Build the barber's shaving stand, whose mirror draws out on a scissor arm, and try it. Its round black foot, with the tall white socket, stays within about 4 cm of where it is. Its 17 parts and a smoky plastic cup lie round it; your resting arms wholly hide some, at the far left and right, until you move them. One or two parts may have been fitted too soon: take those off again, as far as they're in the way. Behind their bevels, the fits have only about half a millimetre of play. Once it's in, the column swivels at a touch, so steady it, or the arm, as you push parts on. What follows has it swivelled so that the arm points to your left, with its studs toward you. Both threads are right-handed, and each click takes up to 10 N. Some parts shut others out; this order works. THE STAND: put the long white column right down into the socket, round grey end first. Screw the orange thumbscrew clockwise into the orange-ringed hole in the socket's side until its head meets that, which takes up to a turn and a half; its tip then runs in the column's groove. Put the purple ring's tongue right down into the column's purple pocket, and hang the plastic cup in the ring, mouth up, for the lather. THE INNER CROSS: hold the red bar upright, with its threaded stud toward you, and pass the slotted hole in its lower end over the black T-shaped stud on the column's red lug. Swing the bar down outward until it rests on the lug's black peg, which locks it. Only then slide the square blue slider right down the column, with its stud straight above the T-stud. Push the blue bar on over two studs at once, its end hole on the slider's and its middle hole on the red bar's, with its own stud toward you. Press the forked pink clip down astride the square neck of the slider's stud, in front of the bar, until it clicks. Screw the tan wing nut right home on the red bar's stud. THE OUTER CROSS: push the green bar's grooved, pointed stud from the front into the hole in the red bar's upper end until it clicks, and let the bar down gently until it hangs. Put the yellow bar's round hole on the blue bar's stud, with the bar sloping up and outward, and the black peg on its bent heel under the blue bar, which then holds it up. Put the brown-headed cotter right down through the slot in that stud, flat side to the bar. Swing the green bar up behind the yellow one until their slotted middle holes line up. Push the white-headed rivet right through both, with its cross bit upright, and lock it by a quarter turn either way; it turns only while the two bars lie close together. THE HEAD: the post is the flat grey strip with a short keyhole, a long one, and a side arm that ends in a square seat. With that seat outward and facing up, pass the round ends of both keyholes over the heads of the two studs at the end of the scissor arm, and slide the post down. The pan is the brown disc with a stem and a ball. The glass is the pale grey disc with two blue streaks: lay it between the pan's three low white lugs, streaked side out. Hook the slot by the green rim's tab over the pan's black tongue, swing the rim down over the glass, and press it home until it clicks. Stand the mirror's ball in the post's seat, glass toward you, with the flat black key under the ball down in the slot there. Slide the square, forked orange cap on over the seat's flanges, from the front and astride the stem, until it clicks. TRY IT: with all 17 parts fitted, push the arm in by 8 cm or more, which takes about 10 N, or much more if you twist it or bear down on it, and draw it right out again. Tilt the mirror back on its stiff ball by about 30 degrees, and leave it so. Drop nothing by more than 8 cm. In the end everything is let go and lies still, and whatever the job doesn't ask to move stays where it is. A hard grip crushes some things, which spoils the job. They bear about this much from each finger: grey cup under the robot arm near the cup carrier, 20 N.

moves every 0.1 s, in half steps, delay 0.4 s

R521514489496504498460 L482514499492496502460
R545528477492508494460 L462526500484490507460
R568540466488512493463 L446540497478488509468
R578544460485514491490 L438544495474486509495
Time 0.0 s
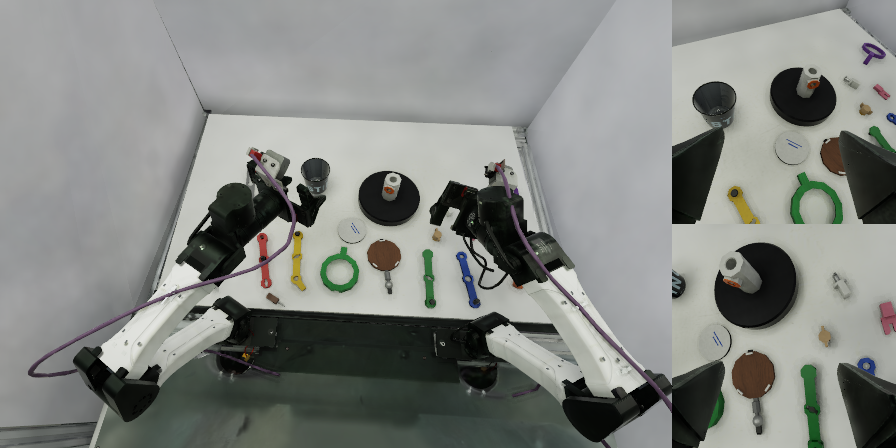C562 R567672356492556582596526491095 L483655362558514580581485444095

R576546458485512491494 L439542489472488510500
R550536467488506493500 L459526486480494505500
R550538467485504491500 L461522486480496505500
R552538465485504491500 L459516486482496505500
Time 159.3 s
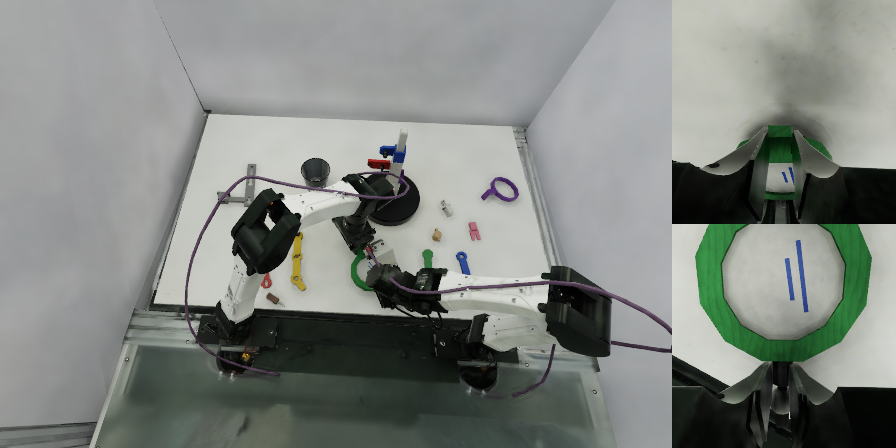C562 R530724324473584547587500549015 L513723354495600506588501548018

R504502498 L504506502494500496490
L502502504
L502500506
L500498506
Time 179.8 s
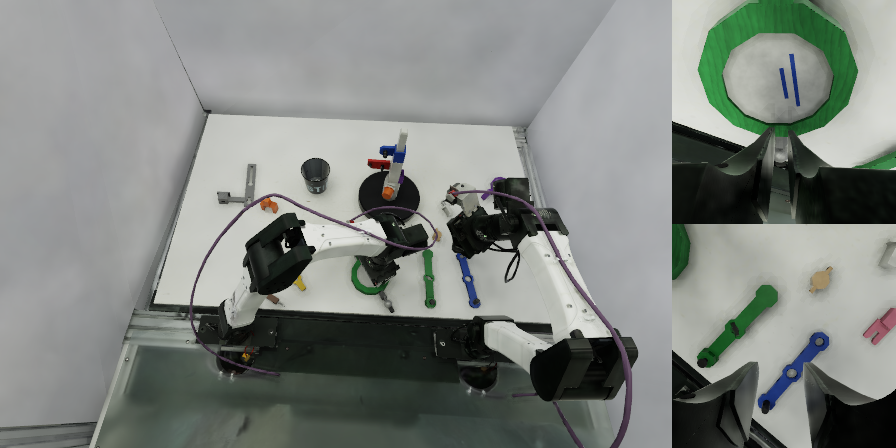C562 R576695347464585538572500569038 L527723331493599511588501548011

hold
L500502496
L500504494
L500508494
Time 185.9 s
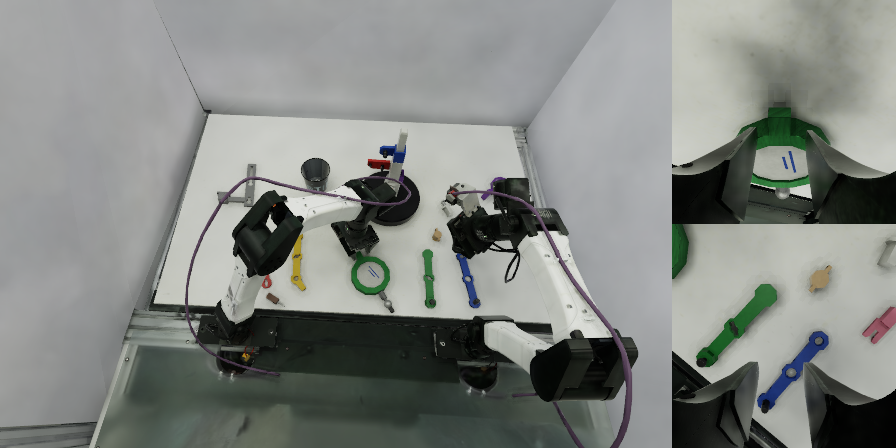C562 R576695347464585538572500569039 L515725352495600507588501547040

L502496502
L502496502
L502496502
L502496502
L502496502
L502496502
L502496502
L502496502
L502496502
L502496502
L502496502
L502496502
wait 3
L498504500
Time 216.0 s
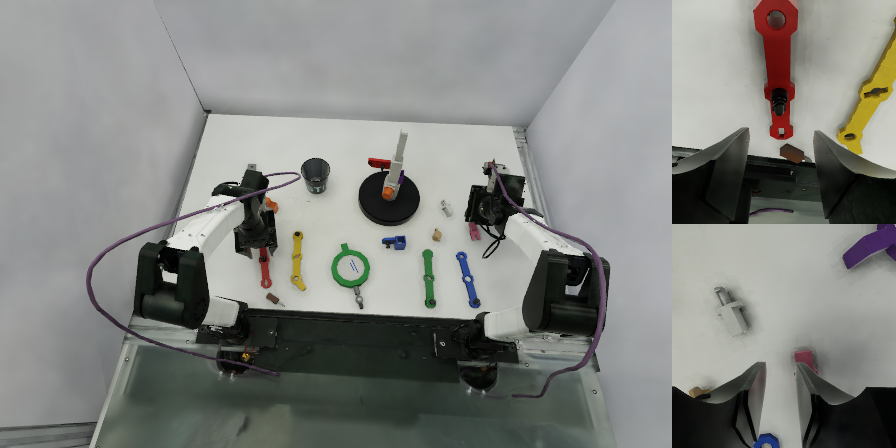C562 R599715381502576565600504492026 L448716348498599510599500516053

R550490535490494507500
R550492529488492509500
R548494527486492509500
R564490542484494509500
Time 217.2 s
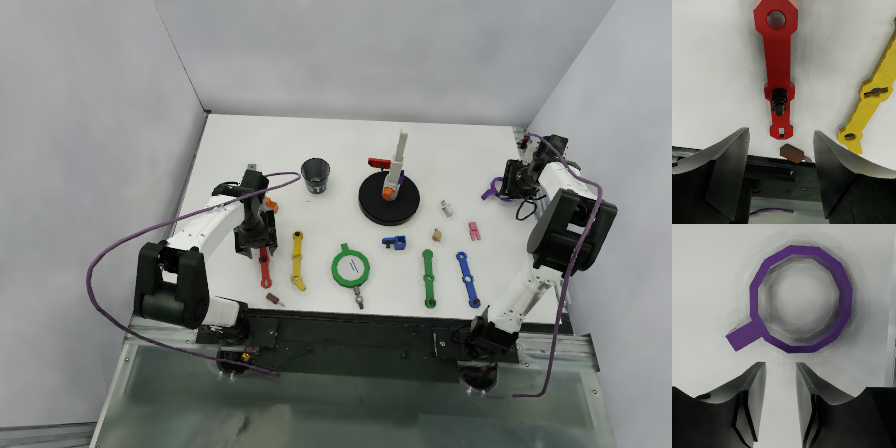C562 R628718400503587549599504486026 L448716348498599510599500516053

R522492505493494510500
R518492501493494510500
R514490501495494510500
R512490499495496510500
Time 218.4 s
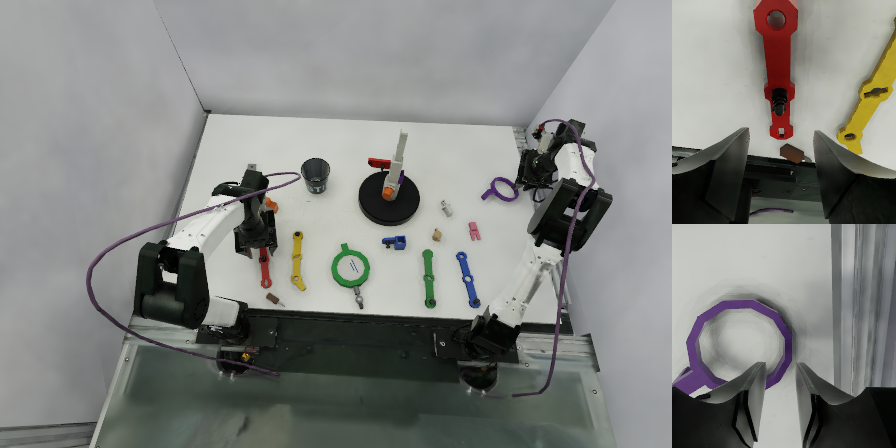C562 R641720408501592539599505484026 L448716348498599510599500516053

R502486496502496506500
R498492498502496506500
R494498500
R492498502
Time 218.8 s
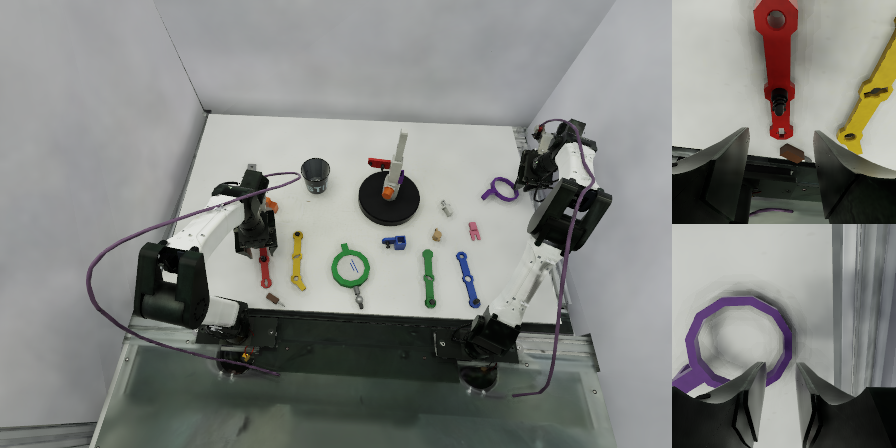C562 R641720407500592538599506484026 L448716348498599510599500516053

R496498502
hold
hold
hold
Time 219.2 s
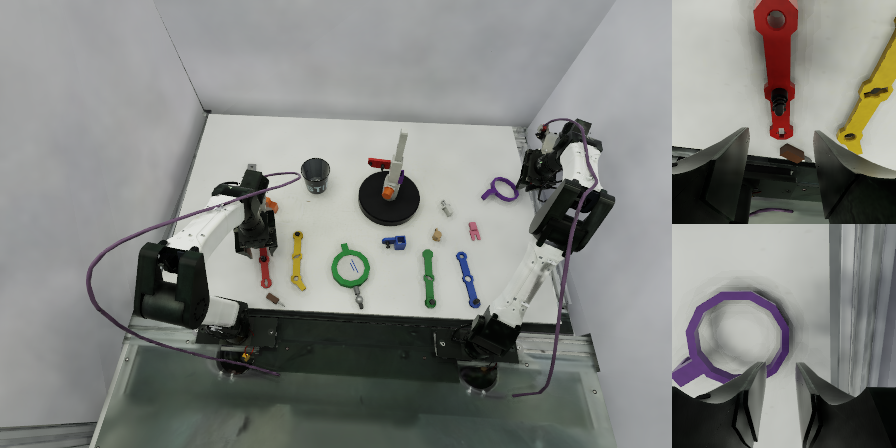C562 R642719406497592539599509486026 L448716348498599510599500516053

R500516504
R500530504
R500538504
R500546504
R498548504
R498544504
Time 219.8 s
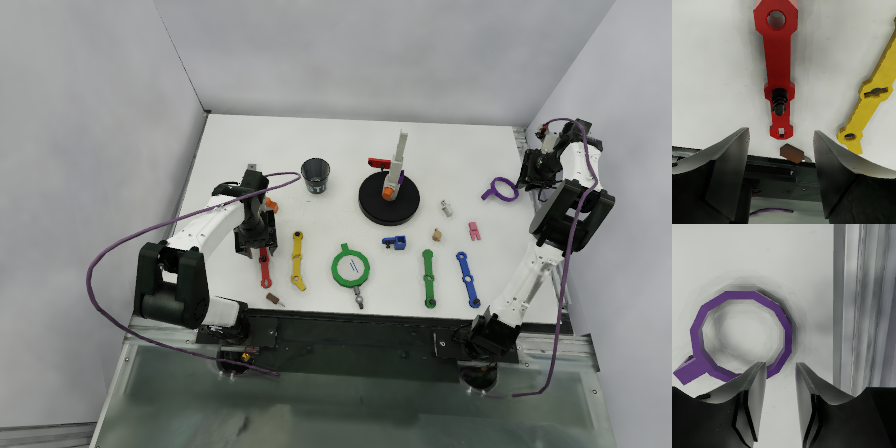C562 R641719407497592539599509486026 L448716348498599510599500516053

R496540506
R496536504
R494536506
R494534504
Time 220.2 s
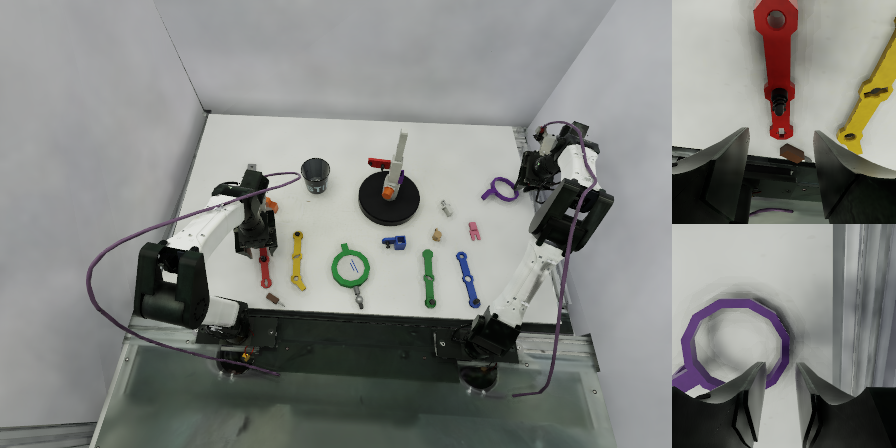C562 R642722408497592540599509486026 L448716348498599510599500516053

R494530502
R494524498
R494520498
R494518498
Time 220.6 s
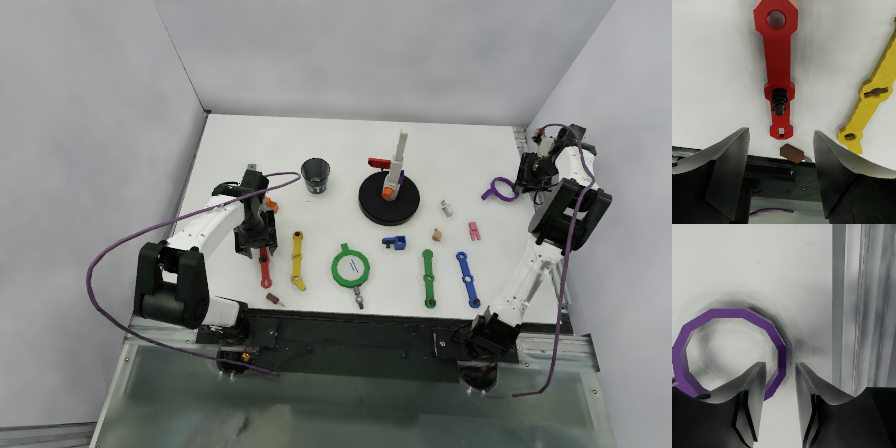C562 R642725409497592540599509486026 L448716348498599510599500516053

R494518496
R494516496
R496510498
R498504500
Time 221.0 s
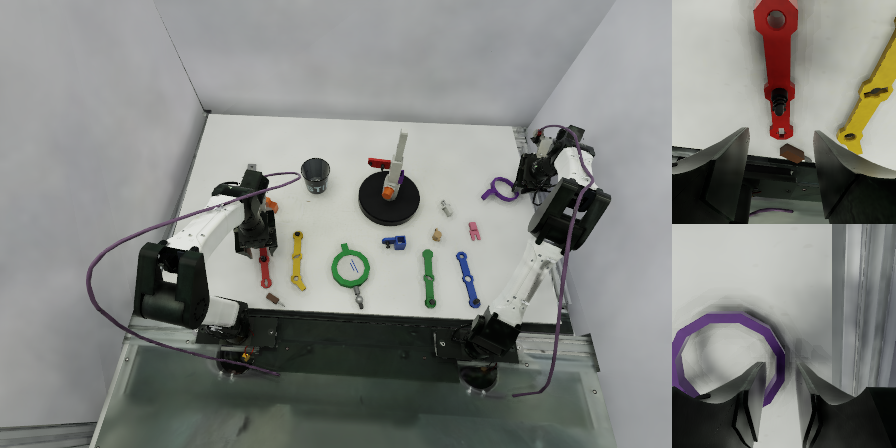C562 R643726409497592540599509486026 L448716348498599510599500516053

hold
hold
hold
hold
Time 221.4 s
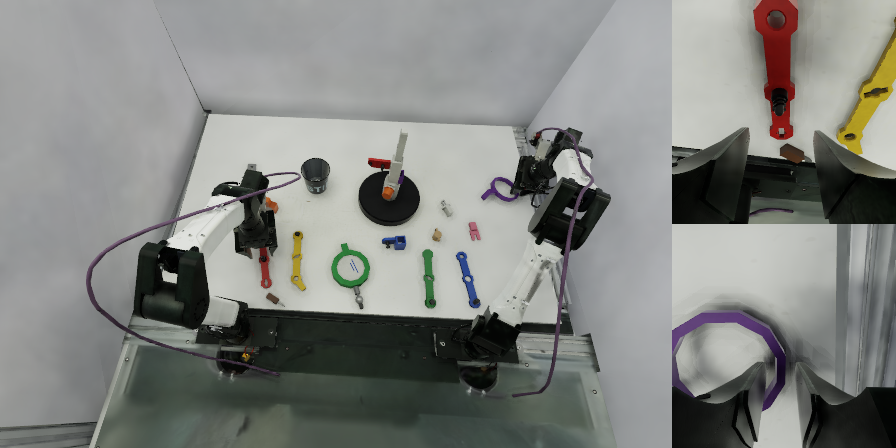C562 R642728408497592539599509486026 L448716348498599510599500516053

R500502498498502500487
R502502498498500498487
R502500498498500498491
hold
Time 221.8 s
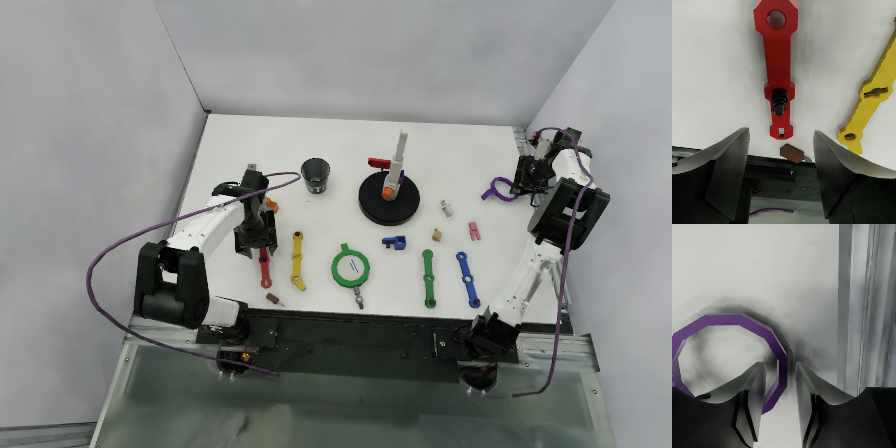C562 R642728409497592540599509486026 L448716348498599510599500516053

hold
hold
R500500498
R500502500
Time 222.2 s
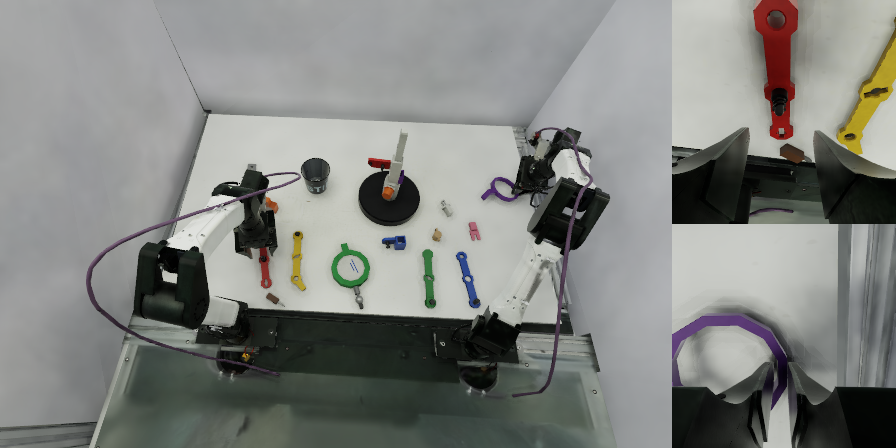C562 R642729409497592539599509486014 L448716348498599510599500516053

R498502500500500500486
R498502500500500500486
R500500500500500500492
R500500500500500500492
R500500500500500500492
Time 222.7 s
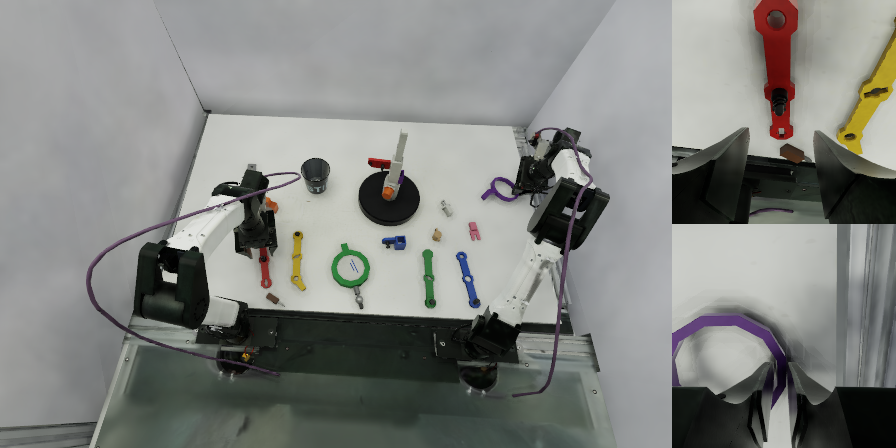C562 R642729409498592539599509486011 L448716348498599510599500516053

R498500500
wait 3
R494482498
R490464499
R484434499
R476406499
R452380495504506498492
R436366494508512496492
R423370482510518493492
R417376479512520493492
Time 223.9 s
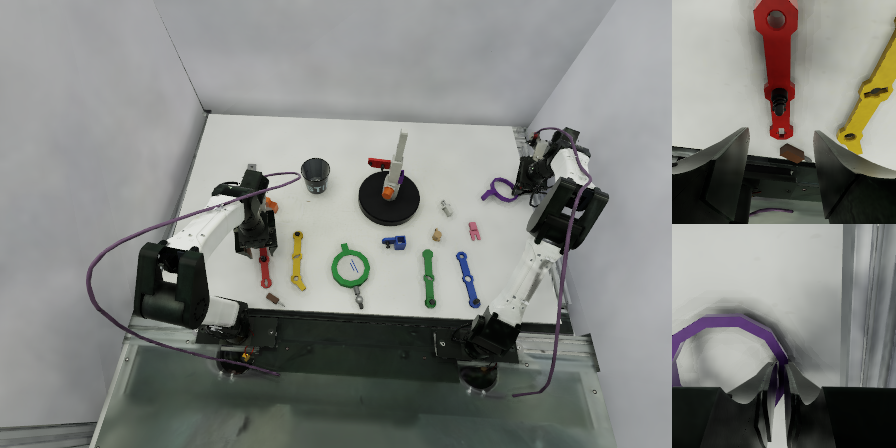C562 R641729408497593538599509486008 L448716348498599510599500516053

R420394474512522493492
R451422483510520495492
R455432484510522495492
R455432486510524493492
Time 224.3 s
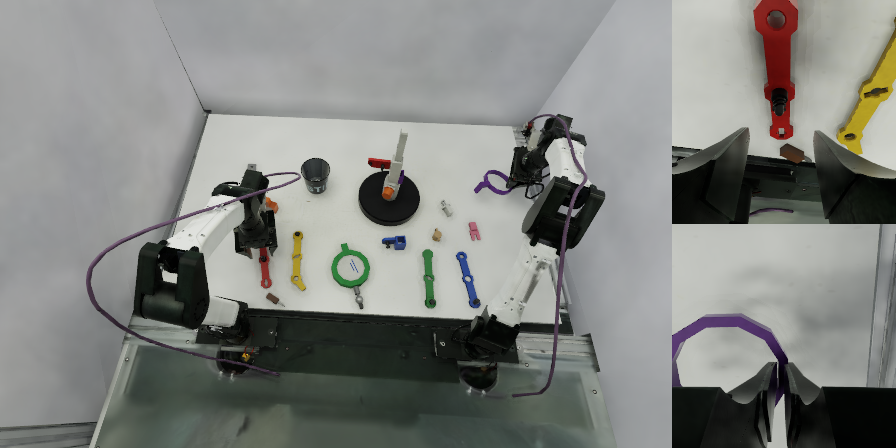C562 R630716407499593536598507483008 L448716348498599510599500516053

R441424479510526493492
R453422487514520493492
R447416485514520495492
R449420479512522495492
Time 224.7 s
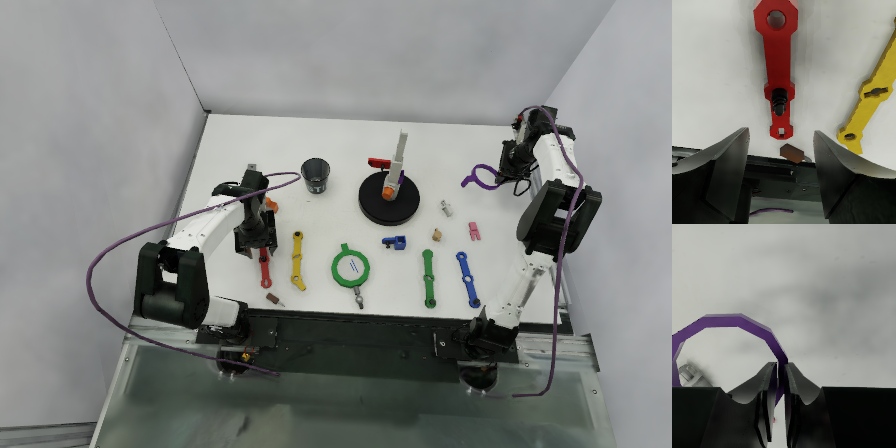C562 R619709405503593536597506477008 L448716348498599510599500516053

R440422473510526493492
R455434474508522496492
R448432473508520496492
R450430471508522496492
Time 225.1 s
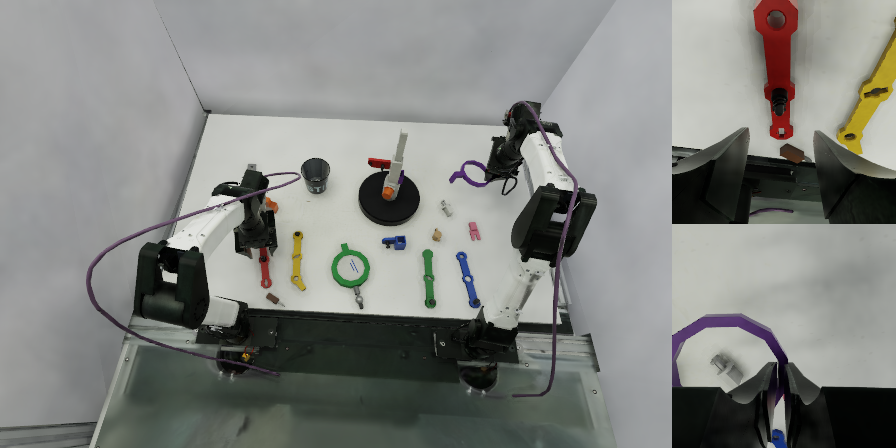C562 R609703404508592538596504471008 L448716348498599510599500516053

R444426467508526494492
R459428474510522493492
R451420477514522495492
R453410481516524495492
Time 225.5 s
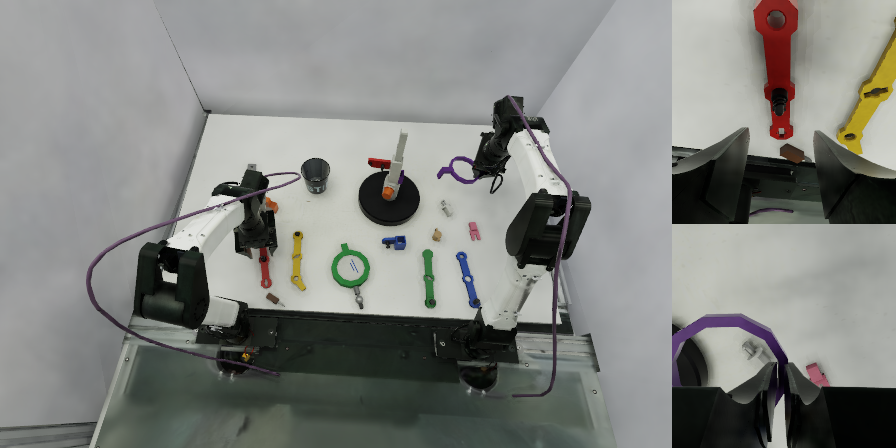C562 R598697402512592538594503465008 L448716348498599510599500516053

R449400481518528493492
R461406484518524495492
R457410480516524495492
R462418474512524495492
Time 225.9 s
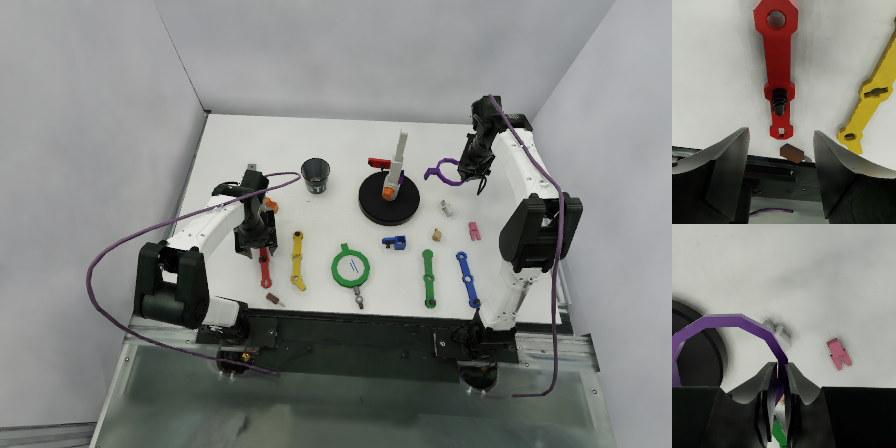C562 R588694398516592535591500459008 L448716348498599510599500516053

R465418476512526493492
R475434481510520493492
R477462481506518494492
R487482483502518494492
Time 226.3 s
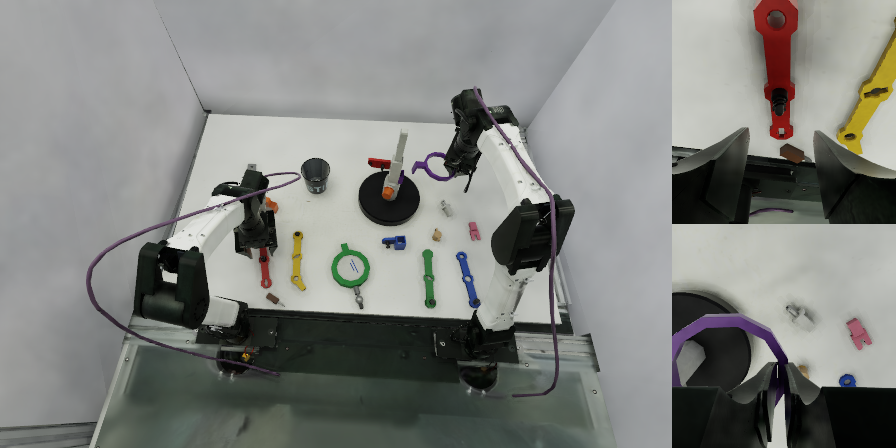C562 R578687396520591537588499453008 L448716348498599510599500516053

R487490487502518494492
R494486494504516494492
R496488498506510496492
R498494502506506500492
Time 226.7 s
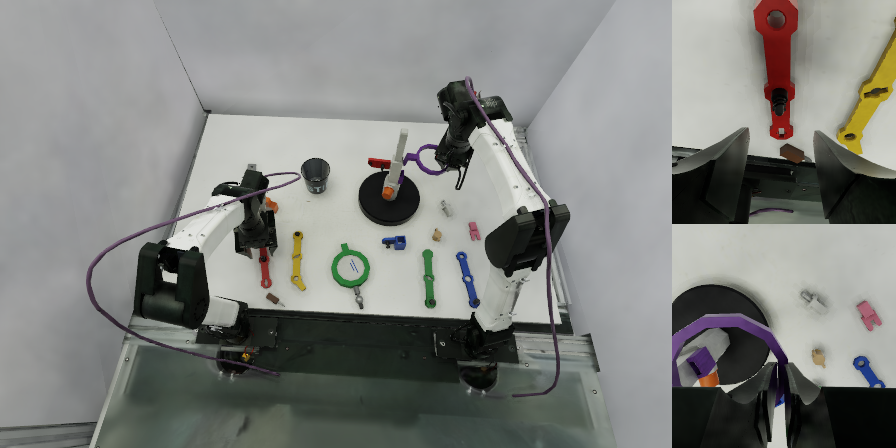C562 R570679394524589539585501447008 L448716348498599510599500516053

R498502504506504502492
R498508504506504502492
R498508506506504502492
R498502506508502502492
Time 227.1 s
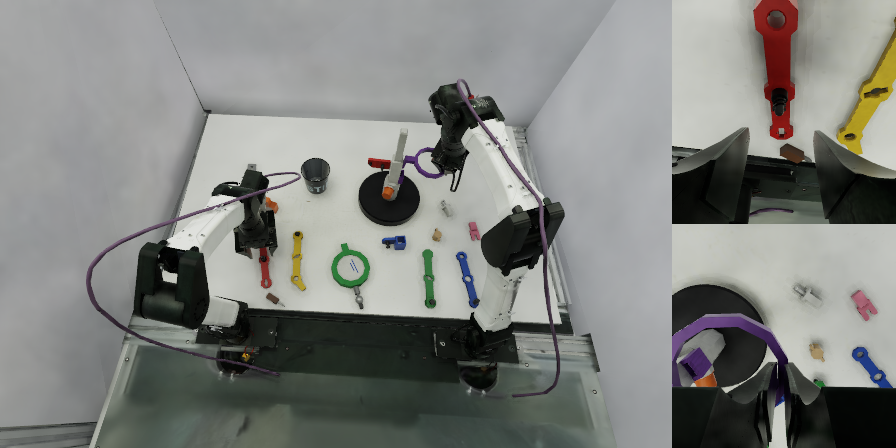C562 R570679392529588537582497442008 L448716348498599510599500516053

R498492508510502501492
R498488506510502503492
R498480506512502503492
R498478506512502503492
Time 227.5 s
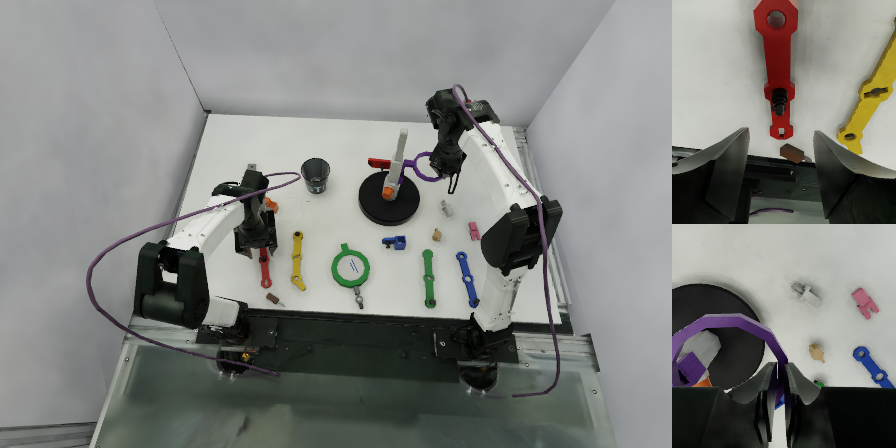C562 R570683392530589535581495442008 L448716348498599510599500516053

R498476506512502503492
R498472504512502503492
R498472504512502503492
R498474504510500503492
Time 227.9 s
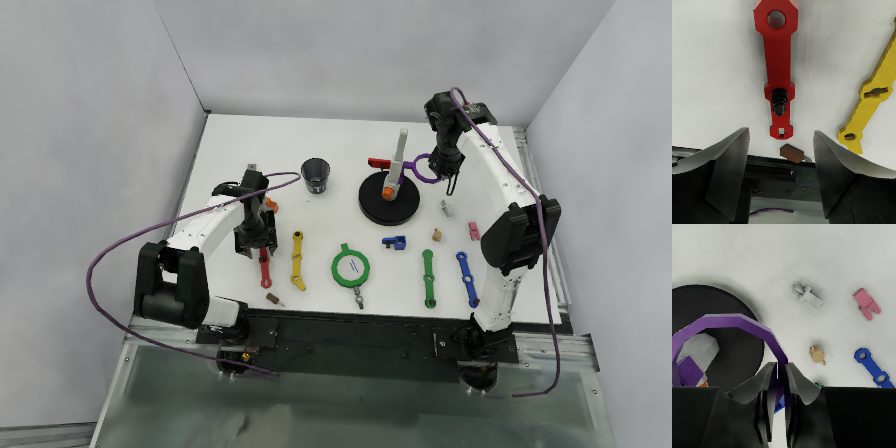C562 R570685392530589534581495442008 L448716348498599510599500516053

R498480502508500502492
R498492502
hold
R498506500
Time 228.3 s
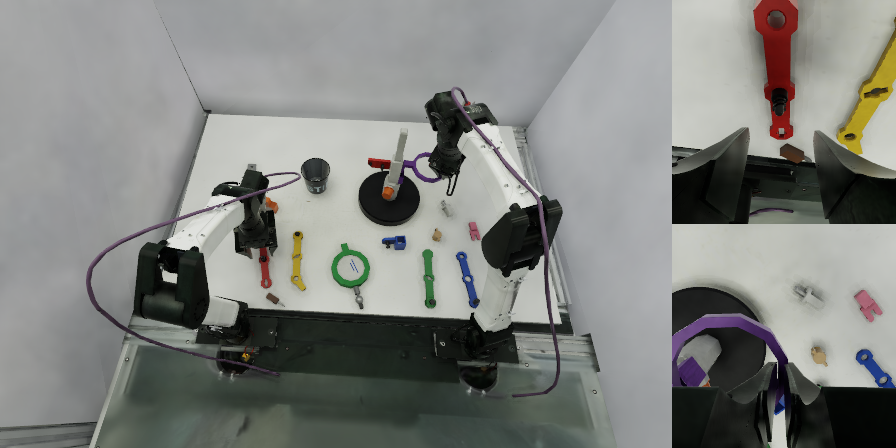C562 R570684392530588536581497441008 L448716348498599510599500516053

R500506500
R498506500
R500506500
R498506500
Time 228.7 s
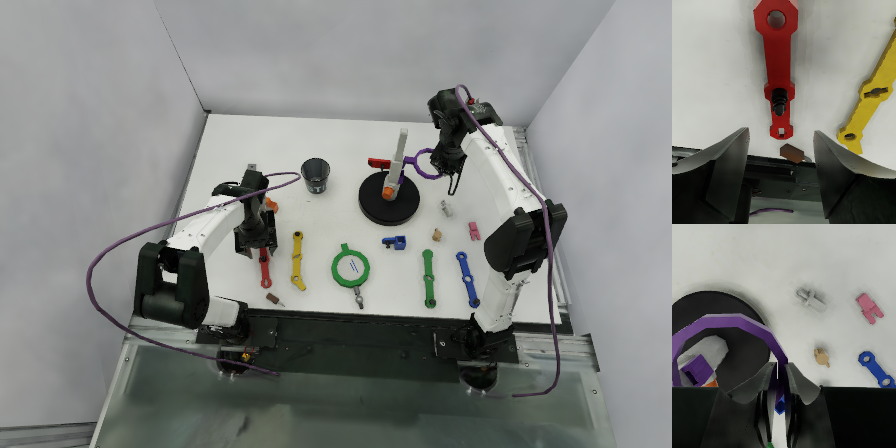C562 R570681393530587539581499441008 L448716348498599510599500516053

R498506500
R500506500
R500506500
R498506500
R500506500
R500504500
R500504500
R500504500
hold
R500504500
R498510498494500496492
R498516498489502491492
R498516498489502491492
R498514496485504489492
R496508494487506489492
R498498494491506490492
R498496492494506494492
R500494492496504498492
R500492494
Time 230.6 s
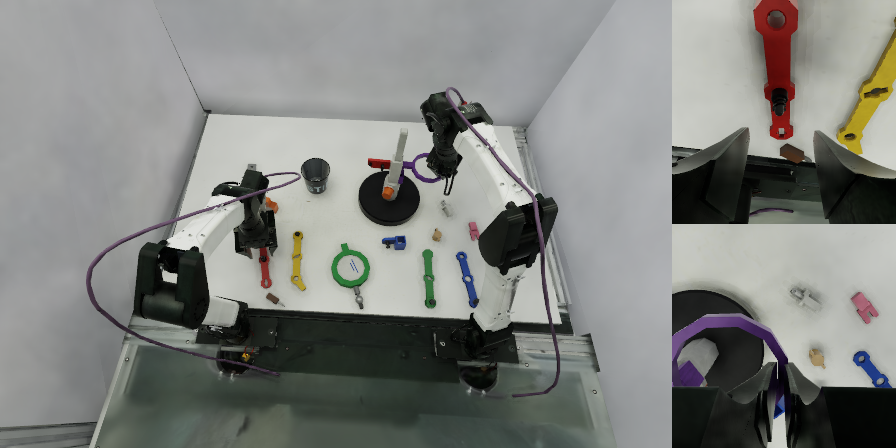C562 R569685393534588534580492441008 L448716348498599510599500516053

R500492494
R500492494
R500492496
R500494498
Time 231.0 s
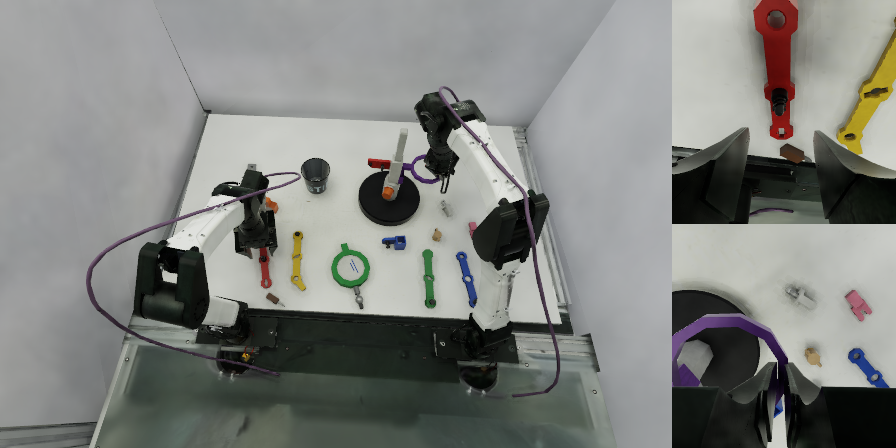C562 R569686393538587531579487441008 L448716348498599510599500516053

R500496500
hold
hold
hold
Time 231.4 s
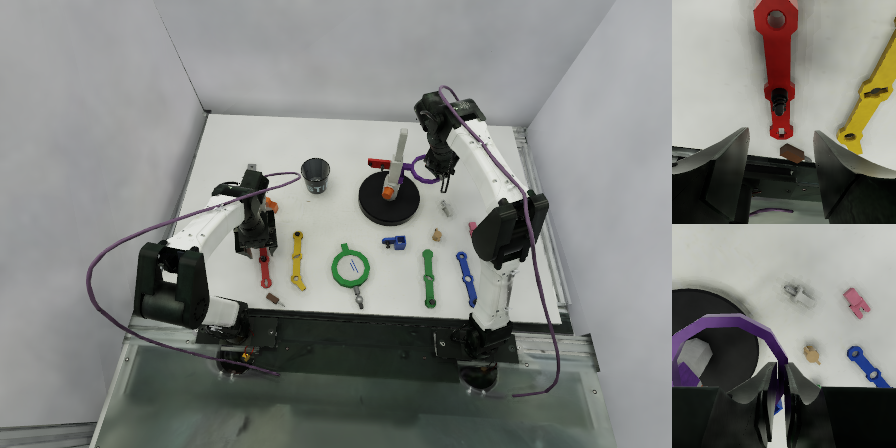C562 R569685392538587531579487440008 L448716348498599510599500516053

hold
R502500502
R502498504
R502498504
R502498504
hold
R502498504
hold
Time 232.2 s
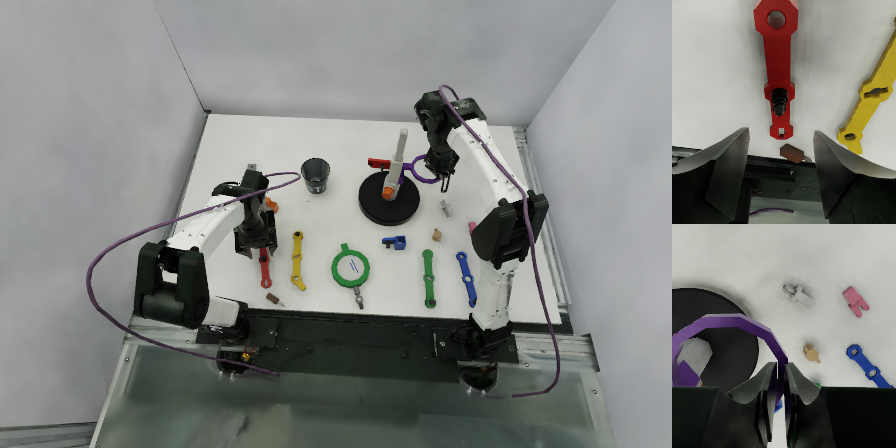C562 R569685392538587530579486440008 L448716348498599510599500516053

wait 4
R500502502
R500504502
R500508502
R500512504
R500518504
R500526502
R500532502
R500532500
R500524500
R500520498
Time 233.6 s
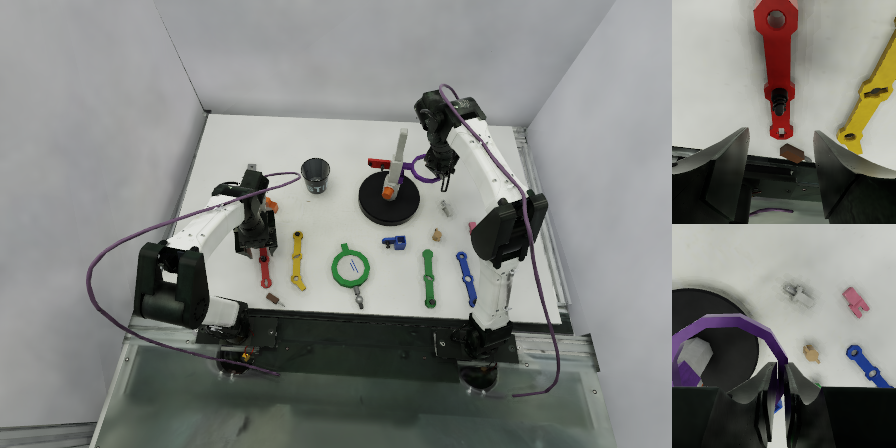C562 R569685392538587530579486440008 L448716348498599510599500516053

R500512498
R502512496504502500492
R504514494502502498492
R506514494
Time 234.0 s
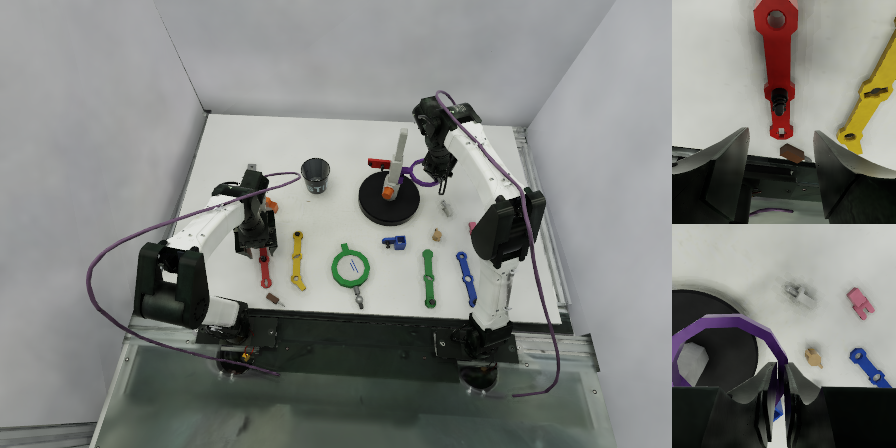C562 R569690393538588529579485440008 L448716348498599510599500516053

R504512494
R504510494
R504508494
R504508494
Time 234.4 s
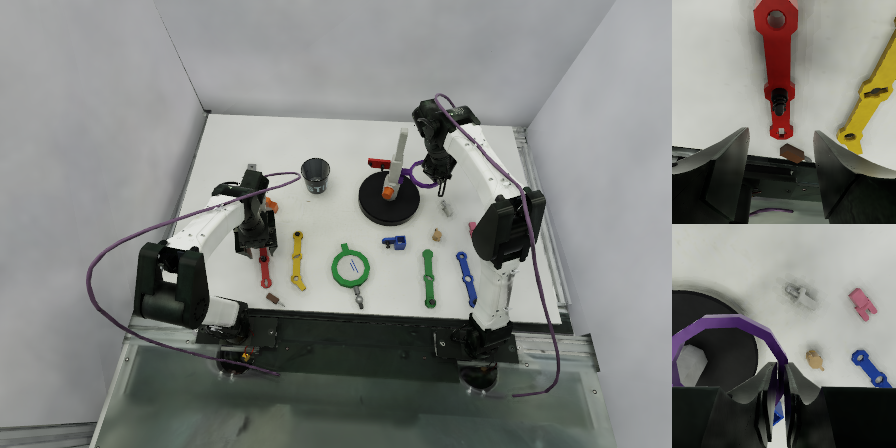C562 R569692393538588529579485440008 L448716348498599510599500516053

R504508494
R504506494
R504506494
R504504494
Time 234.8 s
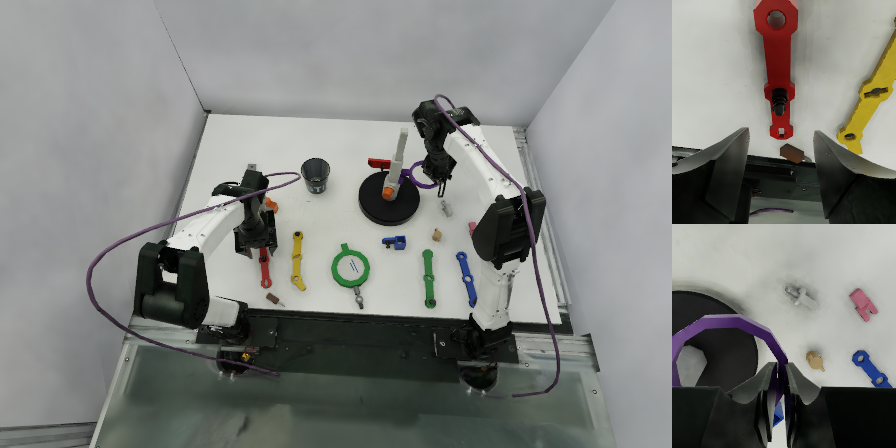C562 R569692393538588529579485440008 L448716348498599510599500516053

R504504494
R504504496
R504504496
R502502498 L500518502
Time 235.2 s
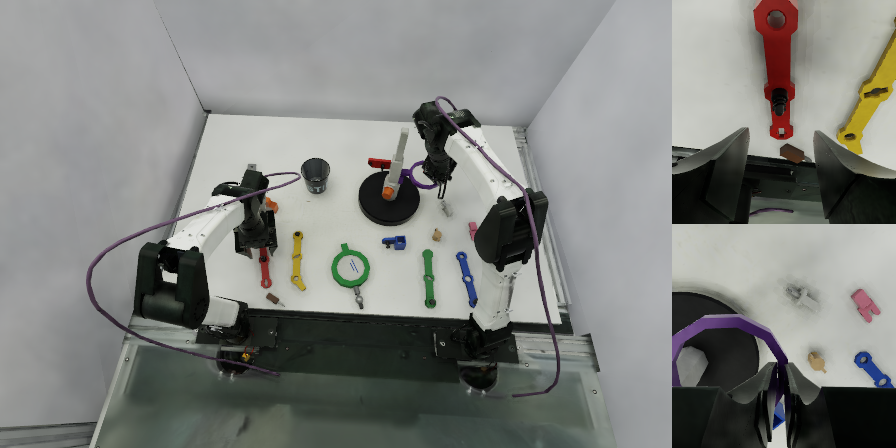C562 R569693392538588530579487440008 L448716348498599510599500516053

R500502498498500498492 L498534504
R500502500 L498546504
L498550504
L498542508
L499534512
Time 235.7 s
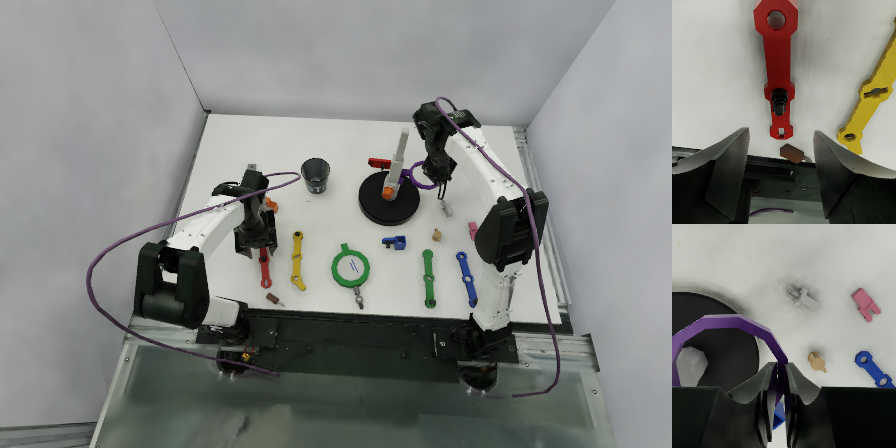C562 R569693392538588530578487439008 L448717348498599510599500516053

L499526510
L498524506
L498524504
L498526504
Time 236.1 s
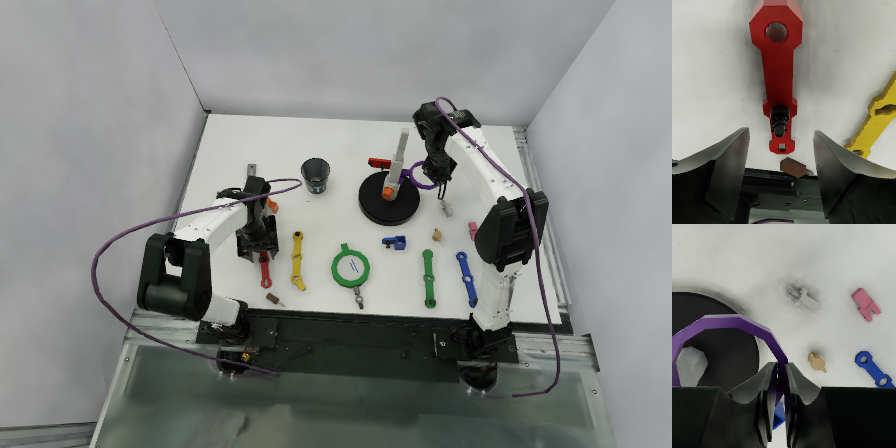C562 R569693392538588530578487439008 L447723348498600508599501516053

L498526502
L498520502
L498514502
L498510502
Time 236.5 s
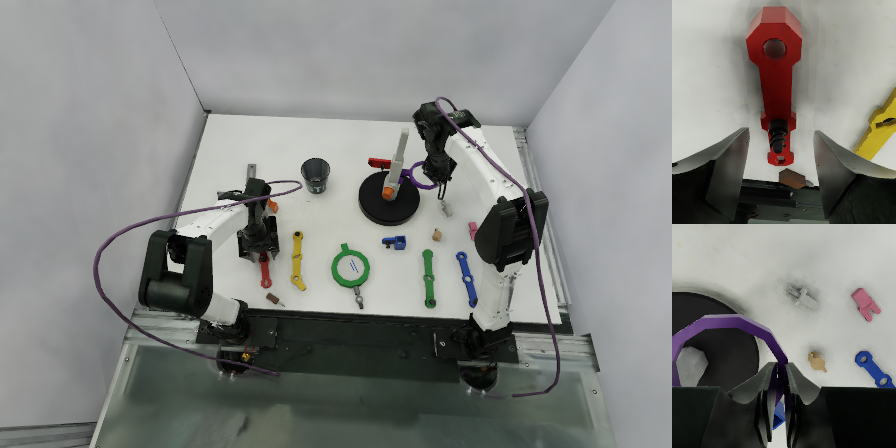C562 R569693392538588530578487439008 L447726349498599510599500517053

L498508500
L498508498
L498508496
L498508496
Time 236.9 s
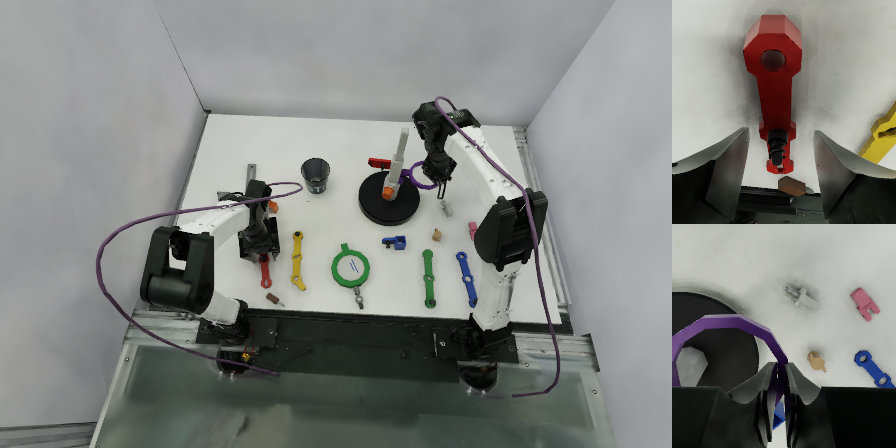C562 R569693392538588530578486439008 L448728349498599510599500517053

L498504496
hold
hold
L500500500500500500460
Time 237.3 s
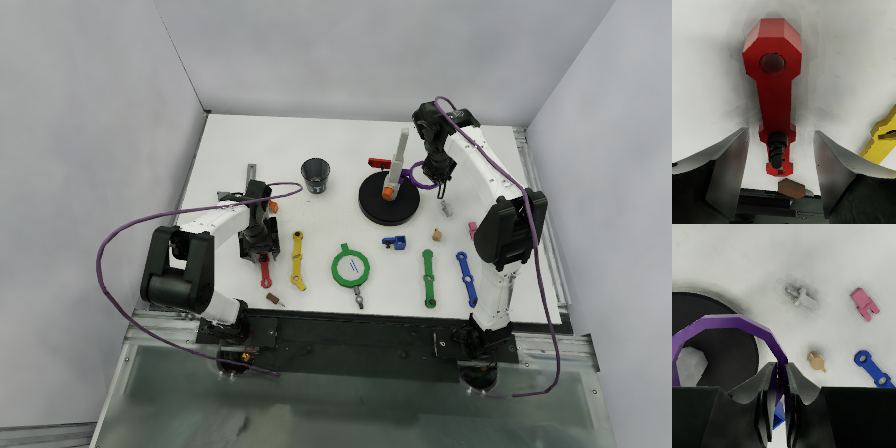C562 R569693392538588530578486439008 L447728349498599510599500517053

L500500500498498500460
L500500500498498500460
L500500500498498500473
L500500500498498500473
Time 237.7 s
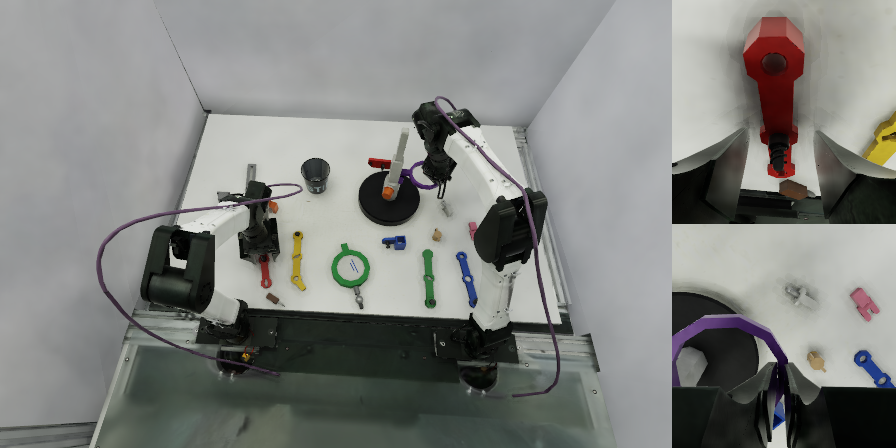C562 R569693392538587529578486439008 L447729349498599510599500516048

L500500500500498500473
hold
hold
hold
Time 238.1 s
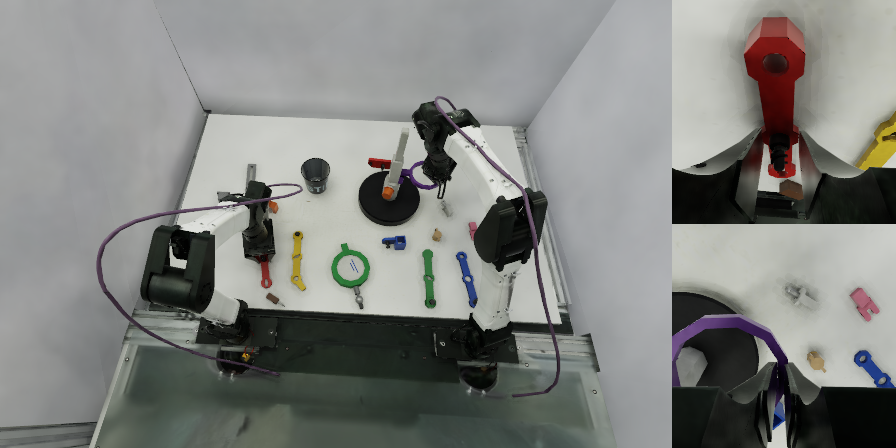C562 R569693392538587529578486439008 L447729349498599510599501516029

hold
R502502508500494500492 L500480500
R503502514500488500492 L500462500
R505502520500482500492 L502432502500500500490
R505502524500478500492 L505406510504502500490
R505502520498482500492 L505416512508502500490
R501504514498486502492 L512422529516508503490
R499504510498492504492 L520432541522514507490
R498504506498494504492 L523434555527516511490
R498504506498496504492 L530432574535520512490
